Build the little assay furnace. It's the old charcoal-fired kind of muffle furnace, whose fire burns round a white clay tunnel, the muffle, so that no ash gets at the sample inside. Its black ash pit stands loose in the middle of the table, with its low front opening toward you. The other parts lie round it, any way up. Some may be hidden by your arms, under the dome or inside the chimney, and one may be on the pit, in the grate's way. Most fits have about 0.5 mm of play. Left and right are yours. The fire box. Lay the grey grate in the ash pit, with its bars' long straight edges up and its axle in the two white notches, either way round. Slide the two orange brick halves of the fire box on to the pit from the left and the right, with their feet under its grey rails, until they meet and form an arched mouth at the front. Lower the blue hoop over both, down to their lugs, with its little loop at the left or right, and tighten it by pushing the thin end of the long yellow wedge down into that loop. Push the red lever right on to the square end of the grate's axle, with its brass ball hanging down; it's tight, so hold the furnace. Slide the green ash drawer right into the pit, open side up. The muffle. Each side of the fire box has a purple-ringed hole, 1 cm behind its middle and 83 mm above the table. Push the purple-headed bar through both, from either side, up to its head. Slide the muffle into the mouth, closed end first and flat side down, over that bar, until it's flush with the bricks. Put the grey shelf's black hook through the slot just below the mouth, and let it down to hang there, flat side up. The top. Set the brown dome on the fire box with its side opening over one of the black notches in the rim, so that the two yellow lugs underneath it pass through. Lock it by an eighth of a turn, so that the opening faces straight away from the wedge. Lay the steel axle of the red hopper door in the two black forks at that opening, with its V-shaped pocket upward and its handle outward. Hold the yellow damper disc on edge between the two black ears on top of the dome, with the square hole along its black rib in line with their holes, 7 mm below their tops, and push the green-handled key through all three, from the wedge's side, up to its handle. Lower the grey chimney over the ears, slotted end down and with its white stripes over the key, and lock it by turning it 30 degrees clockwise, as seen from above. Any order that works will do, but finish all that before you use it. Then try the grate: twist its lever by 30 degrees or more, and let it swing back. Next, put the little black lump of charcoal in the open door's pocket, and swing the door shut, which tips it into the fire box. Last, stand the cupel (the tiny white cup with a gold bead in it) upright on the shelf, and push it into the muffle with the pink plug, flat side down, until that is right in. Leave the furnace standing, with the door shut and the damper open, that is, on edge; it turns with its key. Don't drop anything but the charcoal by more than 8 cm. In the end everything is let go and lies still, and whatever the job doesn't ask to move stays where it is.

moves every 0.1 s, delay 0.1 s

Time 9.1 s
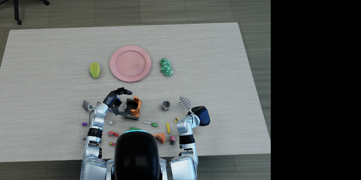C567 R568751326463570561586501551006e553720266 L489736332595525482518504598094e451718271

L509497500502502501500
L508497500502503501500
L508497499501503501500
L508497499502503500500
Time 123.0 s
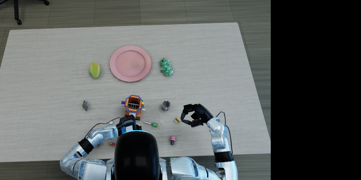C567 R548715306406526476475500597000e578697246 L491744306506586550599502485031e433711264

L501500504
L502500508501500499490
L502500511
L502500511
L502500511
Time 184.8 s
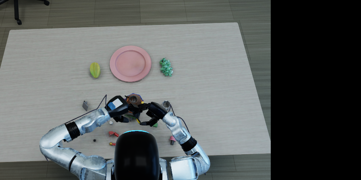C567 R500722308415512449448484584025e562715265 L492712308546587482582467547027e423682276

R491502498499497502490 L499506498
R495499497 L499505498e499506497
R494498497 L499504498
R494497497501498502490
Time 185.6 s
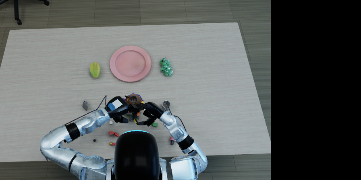C567 R498722308416510447446484583025e560716266 L492714308545587482582467547027e423683275

hold
hold
hold
L505506499500499500500
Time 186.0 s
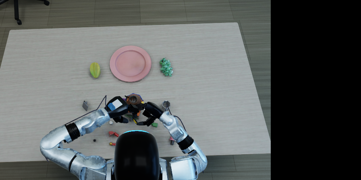C567 R498722308416510447446483582025e560716266 L492714308545587482582467547027e424684276

L509513498501499501500
L510517498
L507518498
L505516498
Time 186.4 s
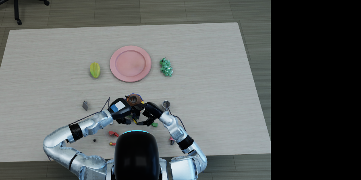C567 R498722307416510447446483582025e560716266 L495718307545588482582467546027e425687277

L505515499
L503510500500499501475
L501505500500499501475
L499503500499499501484
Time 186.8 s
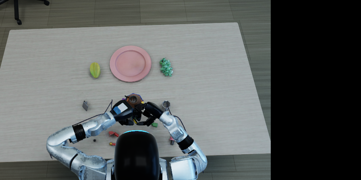C567 R498722308416510447446483582025e560716266 L496721307544588483582468547008e426689278

hold
hold
hold
hold
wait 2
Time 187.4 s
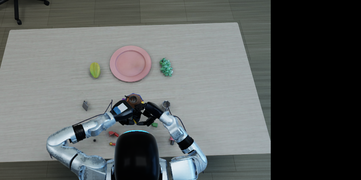C567 R498723308416510447446484583025e560716266 L496721306544588482582468547007e426689278

hold
R500499500500499500518
R500499500500499500518
R500500500500500500515
R500500501500500500510
R500500501500500500508
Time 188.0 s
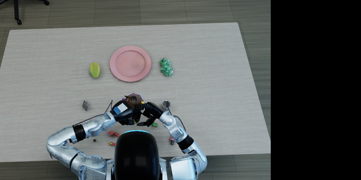C567 R498722307416510446445483582030e560716266 L496722307544588482582469548007e426689278

R500500501500500500507
R501501501500501500506
R501501500500501499506
R510499506500500500505
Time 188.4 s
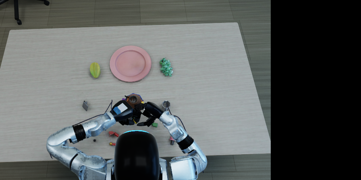C567 R498722308416510446445483582032e561716267 L496722306544588482582469548007e426689278

R520498512500500499505
R525497515500500500505
R524496515500501501505
R515496510500501501505
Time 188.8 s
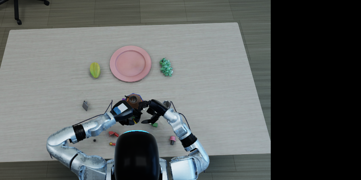C567 R504722311417511446445484582032e562715267 L496722306544588482582469548007e426689278

R508497506500501501505
R503498502500500500505
R502498502500500500505
R502498502501500500505
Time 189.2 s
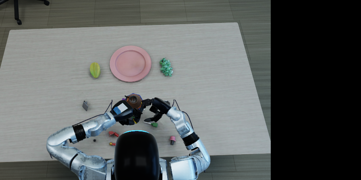C567 R506722312416511446445484582032e563714268 L496721306544588482582469548007e426689278

R502499502501500500505
R501499501500500500505
R501500500500500500505
R500500500500500500505
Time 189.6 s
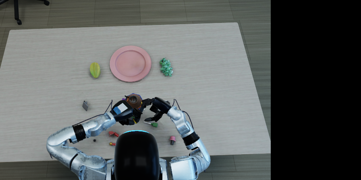C567 R506721313416511446445484582032e563714267 L496721306544588482582469548007e426688278

R500500500500500500505
R500500500500500500505
R517512510498509496500 L500480506501496501496
R534524520495518492500 L499461512501493501497
R542543519493530485500 L499455526497481500497
R541555513493537480500 L498463537492472498497
R538560500495540475500 L497480542483467495497
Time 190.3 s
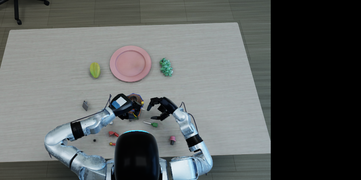C567 R520737317405523477476499597032e564714260 L496707316548587490569470565007e428686282

R536558493497538472500 L494493541477468492497
R531555484498535470500 L493505538473471489497
R526553479499532469500 L493509536471474486497
R511541483500521476500 L495517531472479485497
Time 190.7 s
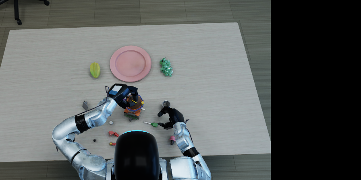C567 R529754314413548511515503599032e561717252 L495707327562577483544484588007e432688286

R499531490500512483500 L495524527473482485497
R495519495500504491500 L496525517482489490497
R496511495499501495500 L497521510490494494497
R499504496500499497500 L499512504496498497497e504511498
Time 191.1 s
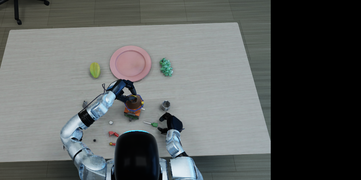C567 R529761312422559521526500597032e555720249 L494715334574563477528502596007e436693287

R498502497 L501505502e504508499
R498502497
R497502497 L498499502
R498502497
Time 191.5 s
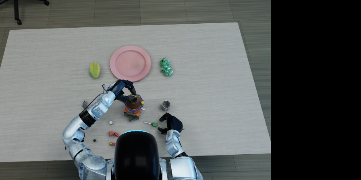C567 R529761312423560521526499597032e555720249 L494717334576561476528503596007e437695287

R499501497
R500501498
hold
hold
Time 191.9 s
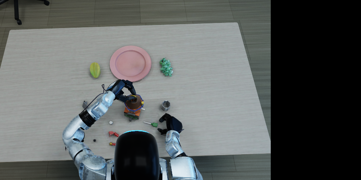C567 R529761311423561520525500597032e555720249 L493717335575561476528503596007e437695287

hold
R493505502
R486511503
R484513504
R487512504
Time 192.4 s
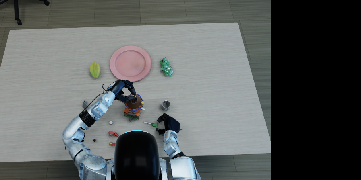C567 R525764312423560520525500597032e553721249 L494717335575561476528503596007e437696287

R492507502500500499466
R496503501500500500466
R498500501500500500475
R499500501500500500484
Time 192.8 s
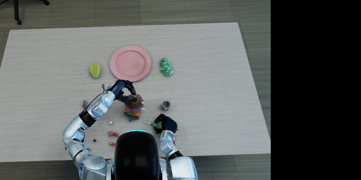C567 R523766312423561521526500597019e550722251 L494717335575561476528503596007e437696287

R500500501500500500484
R499500501500500500484
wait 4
R500492500
R500484500
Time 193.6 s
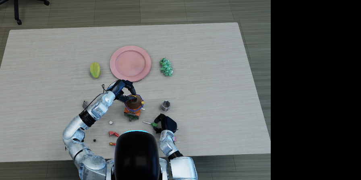C567 R523765312423561521526500597019e551722251 L494717335575561476528503596007e437696287

R500470500
R501463499
R501468498
R501477498
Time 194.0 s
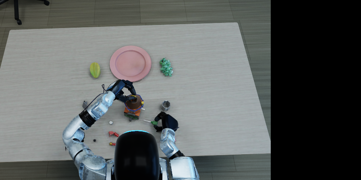C567 R523755312423560521526500597019e552721251 L494717335575561476528503596007e437696287

R501489499
R501495500
R501498501
R501498501
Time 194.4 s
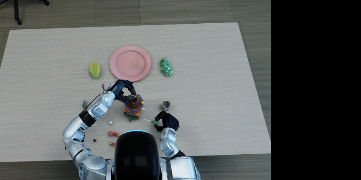C567 R523752312423560521526500597019e553721252 L494717335575561476528503596007e437696287

hold
hold
hold
hold
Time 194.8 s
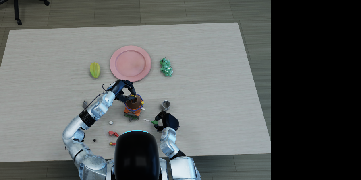C567 R523752312423560521526500597019e553721252 L494717335575561476528503596007e437696287

hold
L500504500500500502497
L500507500500501503497
L500510500
L500510500
L500508500
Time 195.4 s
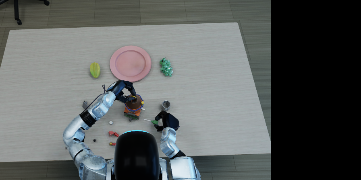C567 R523752312423560521526500597019e553721252 L494719334574563476528504596007e437696287

L499509500
L499508501
L500507501
L500507501
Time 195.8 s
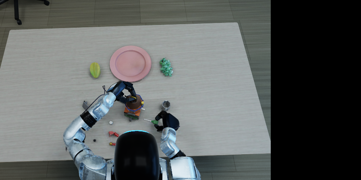C567 R523752312423561521526500597019e553721252 L494721334574563475528504596007e438697286

L500507500
L500505500
L500503500
L500502500
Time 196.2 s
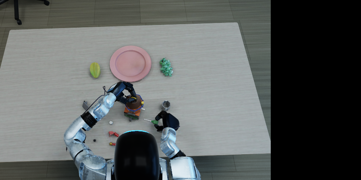C567 R523752312423561521526500597019e553721252 L494723334574563476528504596007e438698286

hold
hold
hold
hold
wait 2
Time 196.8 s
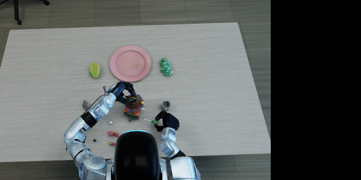C567 R523752312423561521526500597019e554721254 L494723334574563476528504596007e438698286

hold
R501477502
R503454505
R506435512500501502490
R507432514498501504490
R500445522496502505490
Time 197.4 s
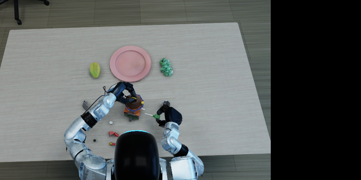C567 R524732317421559518523500597019e555718265 L494723334574563476528504596007e438698286

R494455532499505503490
R488477528500504501490
R487501517499504500490
R491509506e481508496
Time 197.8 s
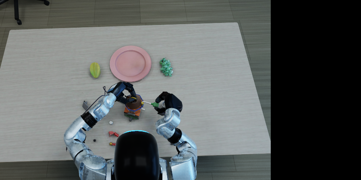C567 R521722326420555522527501596019e550716278 L494723334574563476528504596007e438698286

R494505503e487506496
R501501502
R502499503
hold
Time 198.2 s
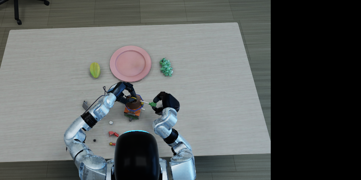C567 R519723326420555521527502596019e546718277 L494723334574563476528504596007e438698286

hold
hold
hold
hold
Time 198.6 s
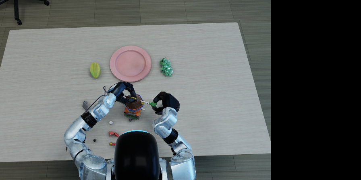C567 R519723327420556521527502596019e546718277 L494723334574563476528504596007e438698286

hold
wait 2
R496500502500498502490
R491501504500497503490 L500500500500499500497
R491501503499497503490
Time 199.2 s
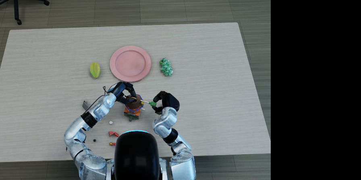C567 R518723327419555521526502596019e545718277 L494723335574563476528504596007e438698286

R495501502e492503497
Re495503496
hold
R502501499
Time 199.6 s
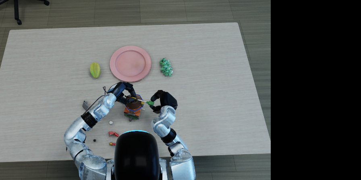C567 R517723328418553520525502597019e543718277 L494723334574563476528504596007e438698286

R501502498
R500501498
hold
hold
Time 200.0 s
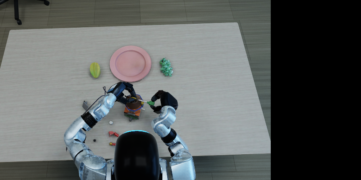C567 R517723328418554519525503597019e543718277 L494723334574563476528504596007e438698286

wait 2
R499500501
R498500501
R497500502
R495500502e485505494
R495500502e483505493
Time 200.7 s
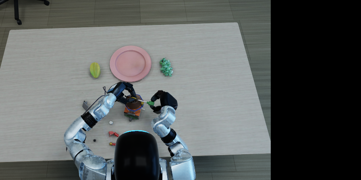C567 R516723328418554519525503597019e542719276 L494723334574563476528504596007e438698286

R497500502501500500490
R500500502
R497501502
R496501501
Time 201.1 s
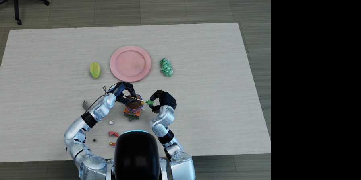C567 R516723329418554520525502597019e538720275 L494723335574563476528504596007e438698286

R495501501e489502497
R495500501e489501497
R496500502
R497500501
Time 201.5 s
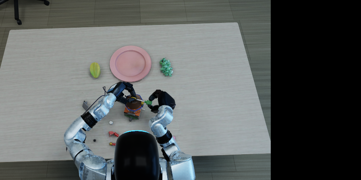C567 R514723329418553520525502597019e536720275 L494723335574563477527504596007e438698286

R498500501
hold
hold
hold
hold
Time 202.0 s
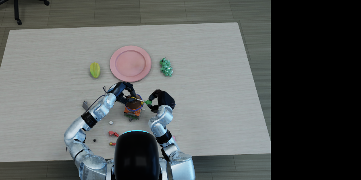C567 R514723329418553520525503597019e535720275 L494723335574563477527504596007e438698286

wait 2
R498500501
R496500501
R495500501500499500490
R494500501
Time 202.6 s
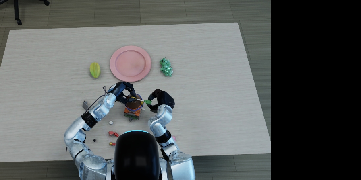C567 R514723329418554520525502597019e535720275 L494723335574563477527503596007e438698286

R493499502
R492499502
R493499500
R494499499
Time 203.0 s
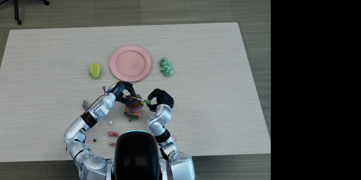C567 R512724330418554520525502597019e534720275 L494723335574563476528503596007e438698286

R496499499
R497499499
R497499499
R497499499
R497499499
R497499499
R497499500
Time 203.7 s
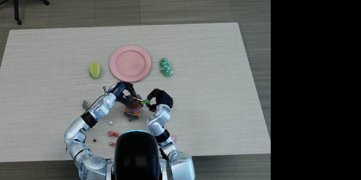C567 R512723330418554520525502597019e534720275 L494723335574563476528503596007e438698286

R498499500
R498499500
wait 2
R497500500
R496500501
R494500502
R494501502
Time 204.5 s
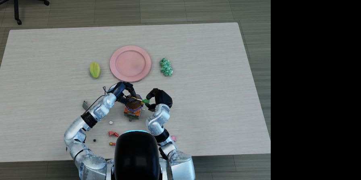C567 R511723330418554520525502597019e533719276 L494723335574563477528503596007e438698286

R493501502499499500490
R493501501
R493501501
R492502501
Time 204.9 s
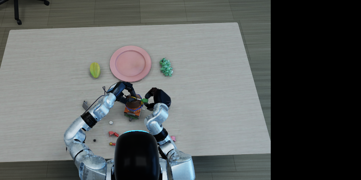C567 R509723331418554520525502597019e532719277 L493723335574563478527503596007e438698286

R492502502 L501500498
R492501502 L501500498
R492502501 L501500498
R493502501500498500490e491499498 L502500498
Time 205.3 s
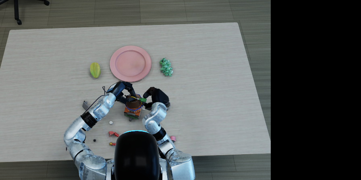C567 R507723332418553519524502597019e530718277 L493723335574564478526503596007e438698286

R495501501 L502500498
R497502500 L502501498
L501500498
L501500498
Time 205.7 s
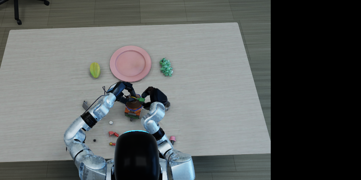C567 R506723332417553519523502597019e528718276 L493723335574563477527503596007e438698286

hold
hold
hold
L501500500500500500514
L501500500500500500514
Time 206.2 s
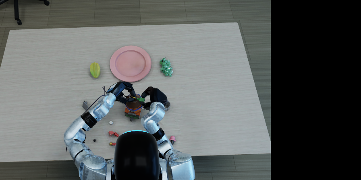C567 R506723332417553518523501597019e528718276 L493723335574563477527503596007e438698286

L500500500500500500511
L499500501500500500507
R502500500 L498499501500499500506
L498499501500499500505
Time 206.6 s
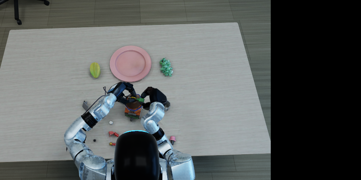C567 R505723332417553517522502598019e528718276 L494723334574563476528504596011e438698286

L499499501501499500505
L499499501
L499499501
L499499502
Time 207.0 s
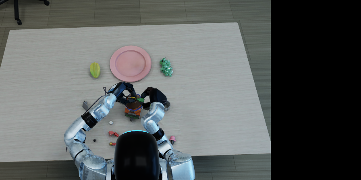C567 R505723332417553517522502598019e528718276 L494723334574563476528504596012e438698286

L499499501
R501500501 L494496503
R501500501500499499490 L490492504
L484485506
